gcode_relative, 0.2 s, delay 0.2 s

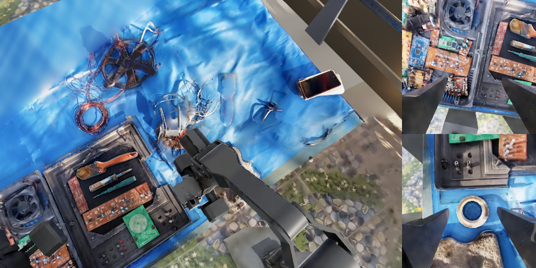R 269 -107 42, -4 39 -92, 100 9 -1, 74. L 296 262 155, 23 3 -97, 27 -96 4, 86. Camera 181 -87 777, 30 -15 -94, -45 -89 0

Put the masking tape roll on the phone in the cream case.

T1 G91 G1 X0.1 Y-0.3 Z-7.4 A0.0 B0.0 C0.0 S74.1
T2 G91 G1 X0.0 Y0.0 Z0.0 A0.0 B0.0 C0.0 S85.7
